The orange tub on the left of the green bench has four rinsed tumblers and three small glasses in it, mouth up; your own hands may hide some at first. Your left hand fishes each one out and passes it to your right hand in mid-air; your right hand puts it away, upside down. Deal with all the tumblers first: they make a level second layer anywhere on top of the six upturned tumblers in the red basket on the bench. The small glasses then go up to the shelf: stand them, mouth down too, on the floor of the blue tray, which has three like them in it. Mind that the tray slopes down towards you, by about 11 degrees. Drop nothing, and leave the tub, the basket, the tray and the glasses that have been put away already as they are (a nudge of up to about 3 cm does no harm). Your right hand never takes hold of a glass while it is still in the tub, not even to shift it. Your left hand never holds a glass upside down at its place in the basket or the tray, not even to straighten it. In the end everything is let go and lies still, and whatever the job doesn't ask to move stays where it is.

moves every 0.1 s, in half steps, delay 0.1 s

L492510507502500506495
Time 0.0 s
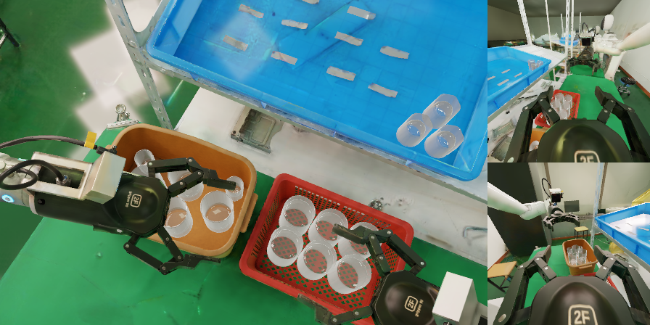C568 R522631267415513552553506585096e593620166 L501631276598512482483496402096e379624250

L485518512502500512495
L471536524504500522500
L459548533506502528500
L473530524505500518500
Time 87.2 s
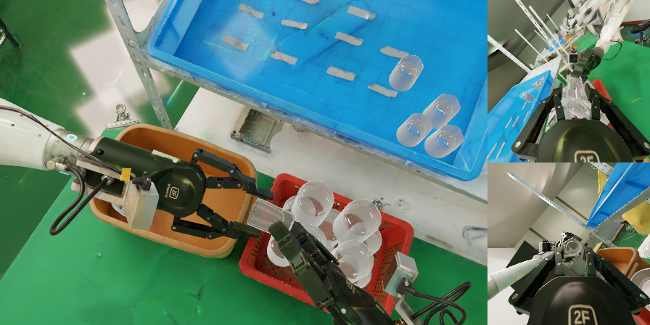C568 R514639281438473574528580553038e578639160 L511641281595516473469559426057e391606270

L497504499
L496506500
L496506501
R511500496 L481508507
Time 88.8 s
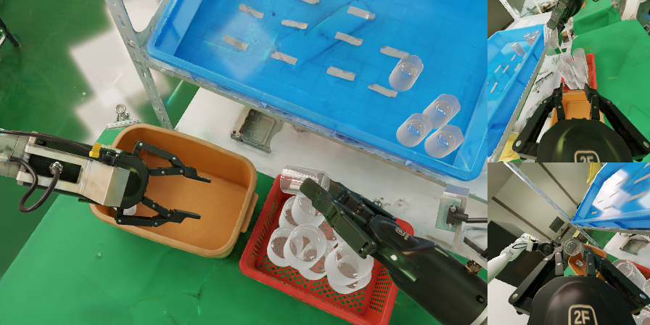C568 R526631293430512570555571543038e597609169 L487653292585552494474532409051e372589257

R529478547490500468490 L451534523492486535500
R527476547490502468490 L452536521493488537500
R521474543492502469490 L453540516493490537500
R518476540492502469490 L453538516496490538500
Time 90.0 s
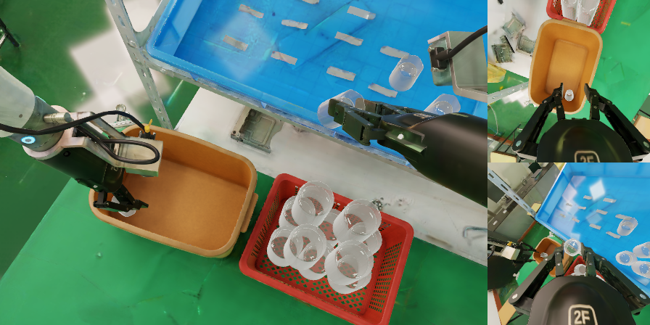C568 R536618315464566566593529522038e590561199 L459675302524597501494503400051e394568271

R503490529496506467490 L452538510497480536500
R503490531496506467490 L452538510497478536500
R504494537496506467490 L453540512496476534500
R506500543496506467490 L453542512495476532500
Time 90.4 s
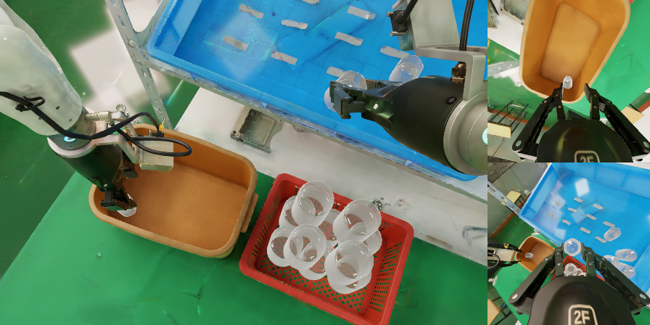C568 R537616321484574565598508516038e577548209 L450682304500600500510500401051e409565277

R510512552496504474490 L454542509496478527500
R511518551496504480490 L462538506496482523500
R513522544499504486490 L468532506496486519500e564522510
R505516530498500490490e472516532 L476522505497492514500e547512505
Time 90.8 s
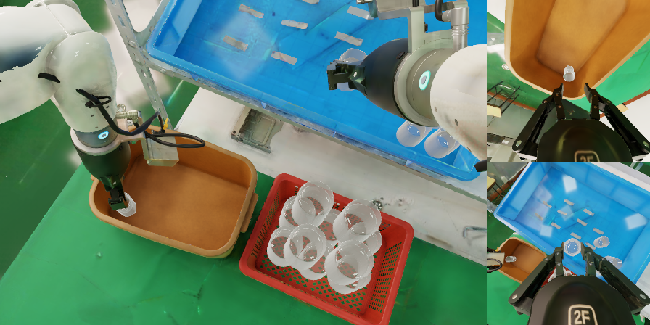C568 R539618331499577564599491512038e564544220 L443690306483598496525500403051e424569281

R504512522 L487522505499494509500
R503512518 L488524502498496507500
R503512514 L487524501498496505500
R501508514 L488518502
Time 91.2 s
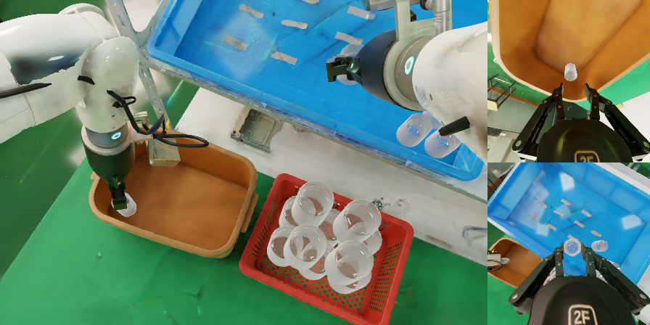C568 R541621335502578563599488512038e560547224 L441694307478597494529501404051e431573282

R501508513 L487514501500498504500
R499508513 L490514502500498504500
R501508513 L491516504500496504500
R501506513502500499490 L490516502
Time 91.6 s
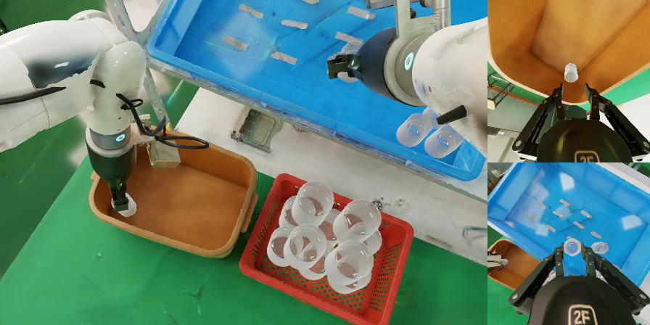C568 R542622337502578563599488512038e560548225 L440697307476597493530501405051e433576282

R499504509 L491510499
R497504503 L493504503e510498498
R496504501 L493500505e510496498
R497502503 L498498505
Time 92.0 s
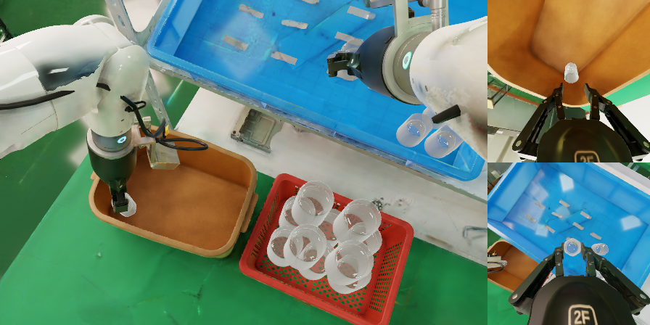C568 R542623338502577563599488512038e560549226 L439699307475596492531500405051e434577282

L497500503
L496500501
R498502501 L496500501
R498502501 L494500502
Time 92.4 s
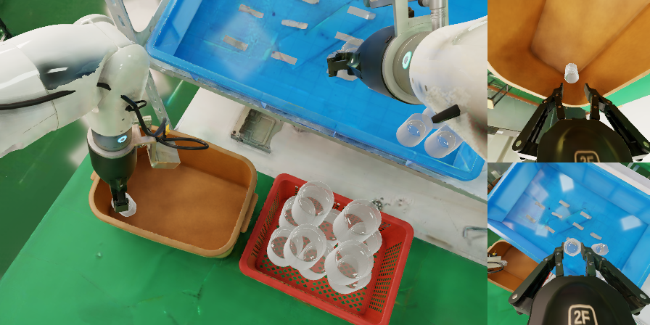C568 R542623338502577563599488511038e560549226 L439699307475597492531500405051e435576282

L494500502
L494500502
L494500502
L494500502
L496500501
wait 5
R506516504 L499506503500504504500
R511532506 L500514504499506509500
R513554506 L503534501497508510500
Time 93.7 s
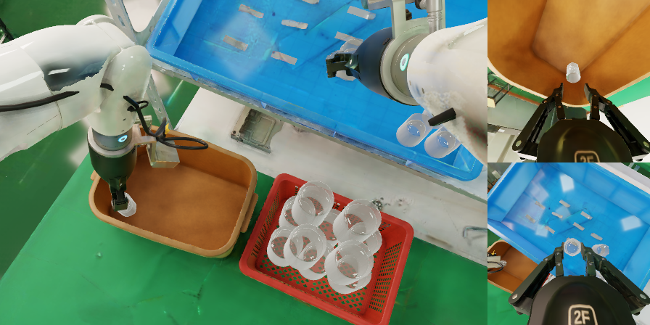C568 R542625339502577564599488512038e560550226 L438700308473596493530502405051e436578282

R510562509 L502550499497508508500
R507560508 L499550498497504503500
R507550508 L502542499
R505534507 L502532499
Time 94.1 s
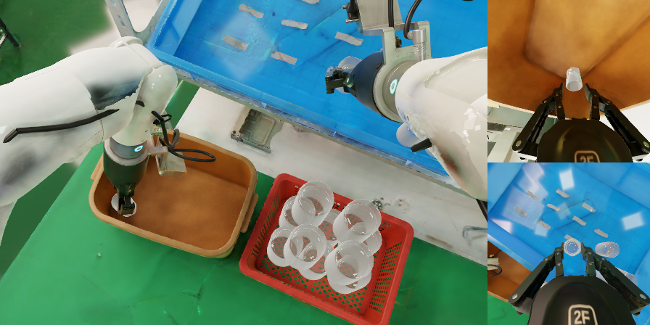C568 R544637340502577563599488512038e563556227 L438708308469595492527501404051e443586282

R504526505 L504526499
R501512504500500500523 L502512499500502500460
R502504499500500500523 L502504499500502500460
R501504497497500499520 L502500499500500500461
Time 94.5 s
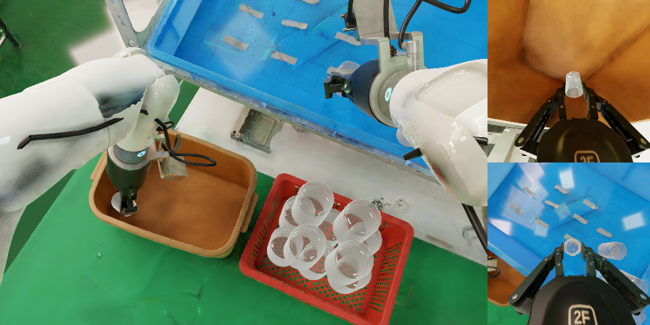C568 R545641341502577564599488512046e564558228 L438712308469595492526501404040e443589282

R502502499499500498507e500510504 L500500500500500500461
Re501510504 L500500500500500500461
R497502497
hold
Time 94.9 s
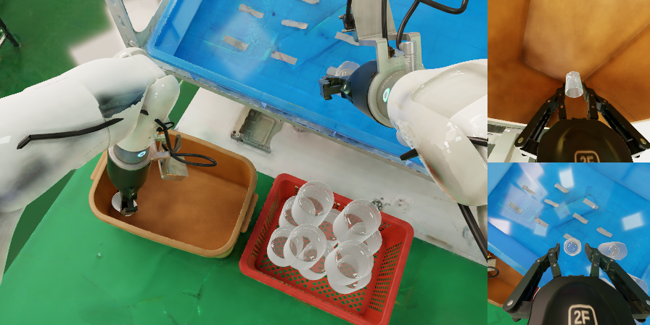C568 R545641341503577563598487512059e564559229 L438712308469595493526501403040e443589282

R499486496 L500484500
R498472494 L500470500
R493444492 L500440500
R489426489 L501422497
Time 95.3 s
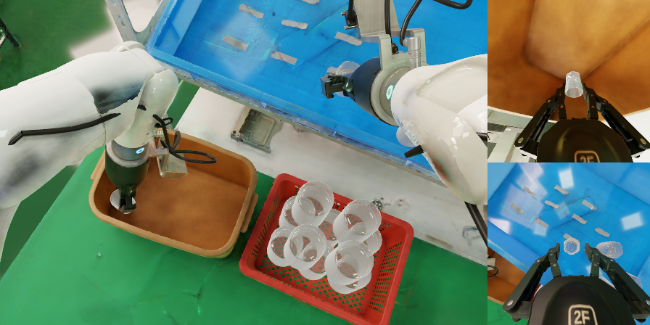C568 R545638340503577563598487512060e563557228 L438708308469595493526501403040e443585282

R485408482500500504500 L507402497499500496490
R481400473501500508500 L514392492499500492490
R481428467502498516510 L525408488499500486490
R483462462502496523510 L535430484496500480490
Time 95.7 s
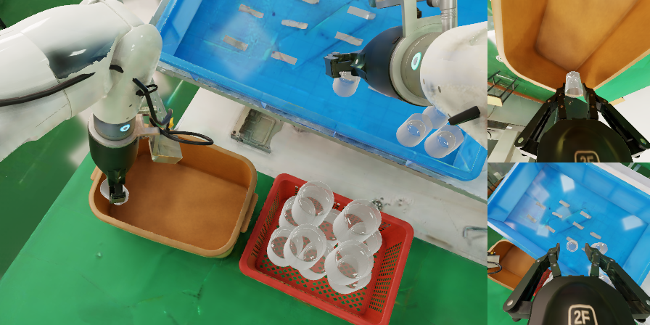C568 R542620336499577564599491512061e563550224 L440689308473596493526500403040e438572281

R490480457503496525507 L538440481496502478490
R485492456505494528500 L545444478494502472490
R485506456505494530500 L553450475494502468490
R491510467502496523500 L538466483495500476490
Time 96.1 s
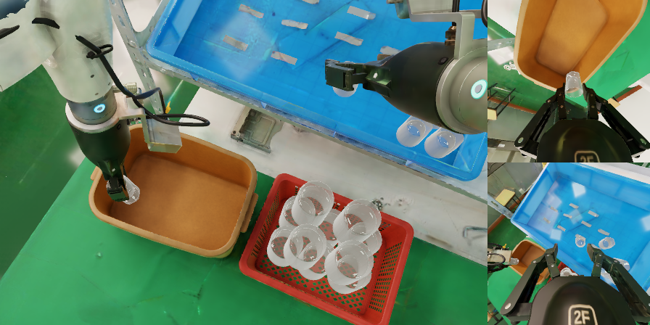C568 R539616328483574566598508516069e576552215 L448677304490599490524492403040e428563279

R489512466504496526500e558556460 L543468483495502472490
R483516457505494535500 L555464476493504464490e441484486
R491526450504494537500 L562462476493502460490e436488484
R486520454506494536500 L562466478494500462490
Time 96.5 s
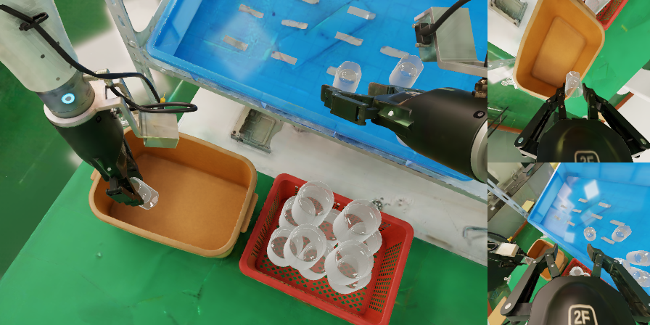C568 R537620320466566567594528521069e589565204 L458669300511598485519483403040e417561277

R483518451506494536500 L557468476494502462490
R483516451504494539500 L560466477493502460490
R485514450504494539500 L560468477493502460490
R486514452504494539500 L560468477493502460490
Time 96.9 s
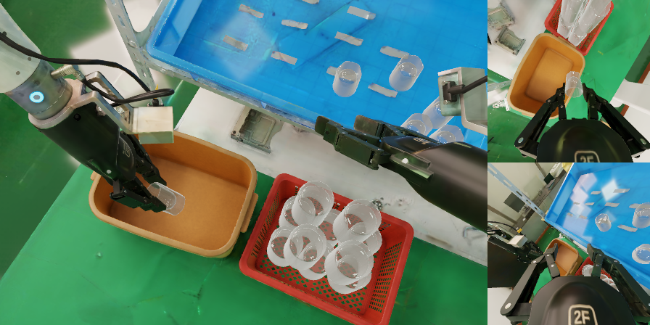C568 R533624310447552567582549528069e597581191 L470663295537591481512475404040e405564275

R486514452504494539500 L559466475493502460490
R486514452502496538500 L559466475493502460490
R485516450502496538500 L560464477493502460490
R485516450504494539500 L560466477492502462490e474540495
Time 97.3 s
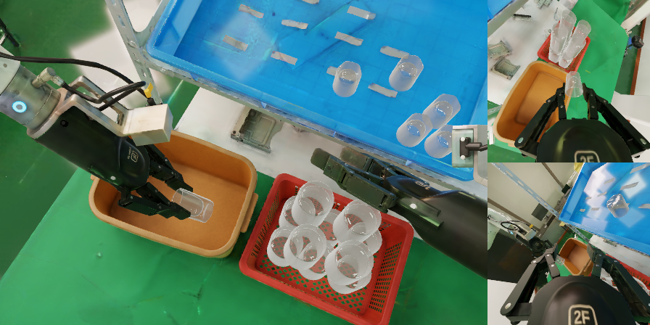C568 R530627300432534565566568534069e599596181 L482656290561576475501468405040e395573273

R485520450504494539500 L560464479491500461490e479542495
R484518453504494539500 L560464477493500460490
R481518452504492539500 L558464478494500462490
R485516456503494535500 L556464478493502464490
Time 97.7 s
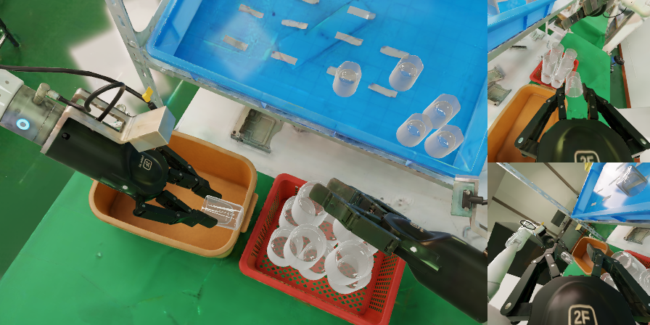C568 R528632290423512563545580539069e597610176 L494649285578555471491465407040e391582272

R488508470501496525500 L537476485495502476490
R489504478504496520500 L530482488495502482490
R492502479505496518500 L532478488497502482490
R489506478502496516500 L529480487495502482490
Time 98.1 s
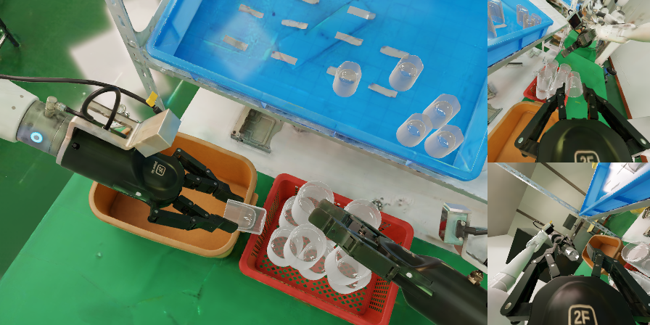C568 R526636284421498561529586542069e592620177 L502645282586540469484464408040e391589273

R493500483503498514500 L524484489497500486490
R495500487502498510500 L520486490498500488490
R497498493500498506500 L513488495499500492490
R498498494502498506500 L510490498500500494490
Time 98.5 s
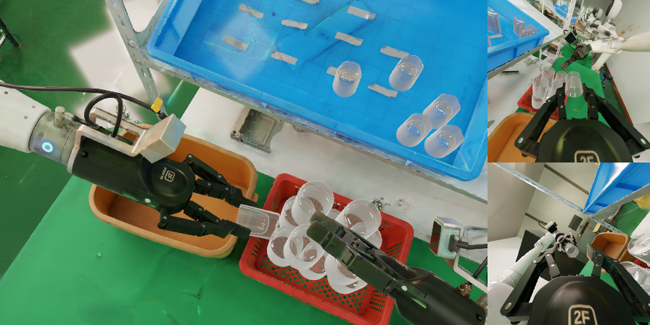C568 R525637280420491559522588543069e589625178 L506643280589532468480464409040e392594273

R497500493503500507500 L514488497501502491490
R495498491503500507500 L516488496499502492490
R496500491501498508500 L516488492499502492490
R498498494502498506500 L513488495500500494490
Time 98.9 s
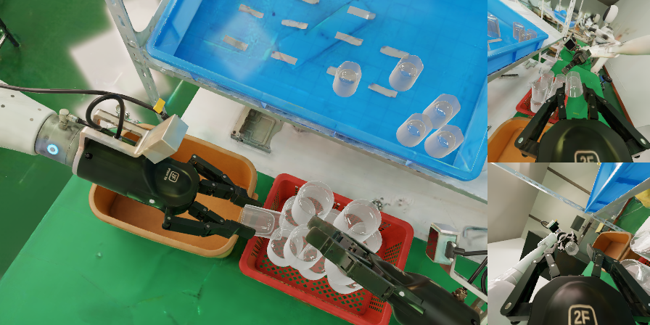C568 R524638279420487559518588543069e588627179 L508641279590528467478464409040e392596273

R497494499 L507494497
R498494501 L503494501
R500494500 L501494502
R500494500 L503494501
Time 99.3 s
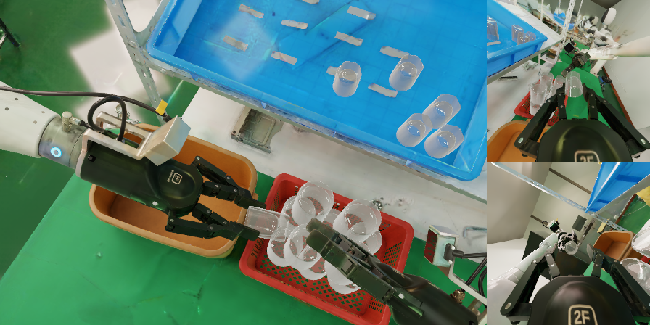C568 R524638278420486558516588544069e586629181 L509641279591526467478464409040e392596273

R500494500 L502494499
R498494501 L502494499
R498494501 L501494502
R501496502 L501496502
R503496501 L503496501
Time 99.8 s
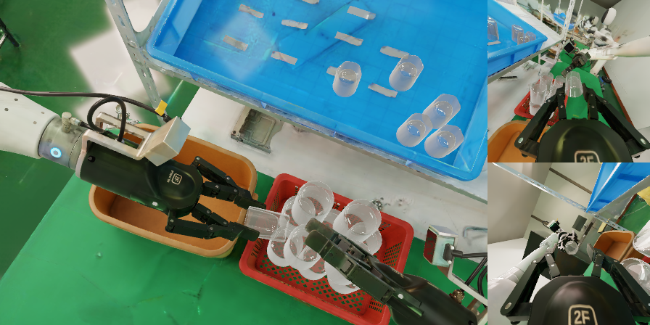C568 R524638278420486558516588544069e586629181 L509641279591526467478465409040e392596273

R501496502 L502494499
R501496502 L502494499
R501496502 L502494499
R501496502 L503494501
R500496500 L503494501
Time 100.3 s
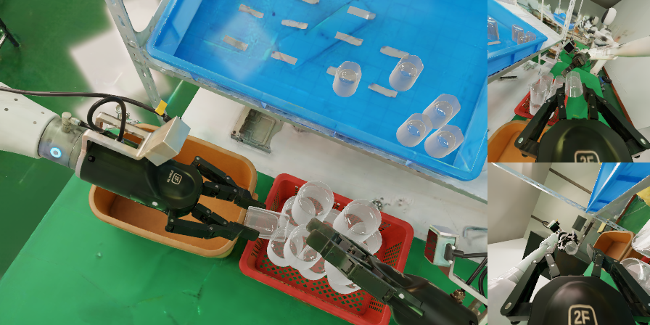C568 R524638278420486558516588544069e586629181 L509641279591526467478464409040e392596273

R498496501 L502496499
R498496501 L502496499
L502496499
hold
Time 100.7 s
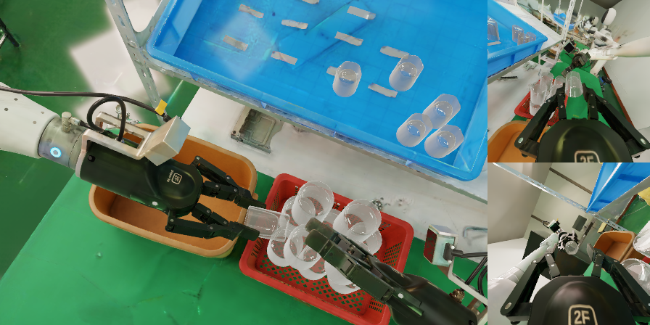C568 R524638278420486558516588544069e586629181 L509641279591526467478465409040e392596273

L502496499
R487500499501500502500
R473502498500500504500
R458504501 L501496502
R450502509 L501496502
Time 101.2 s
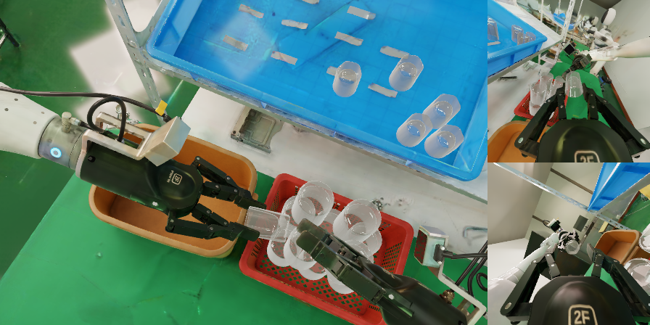C568 R520638278420484558515588544069e586630179 L509641278591526467478464409040e392596273

R459502510
R473502508
R487500505500500500460
R494500500500500500460
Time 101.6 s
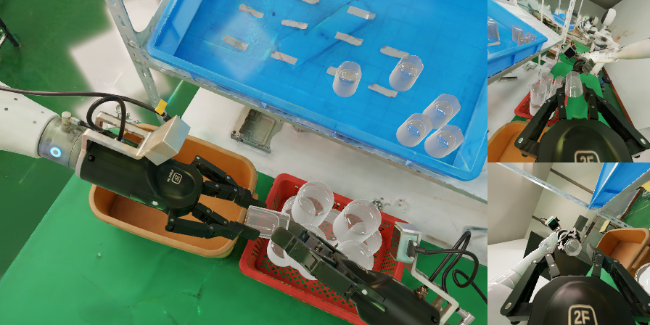C568 R512638279420484558514589544064e585631176 L509640279591526467478465409040e392596273

R498500501500500500460
R500500500500500500460
R500500500500500500461
R500500500500500500461
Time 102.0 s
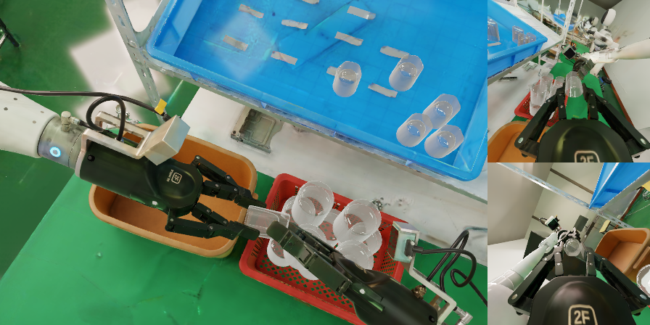C568 R512638280420484558515589544040e585632176 L509640279591526467478465409040e392596273

L500500500500500500521
L500500500500500500521
L500500500500502500519
L500502500500502500506
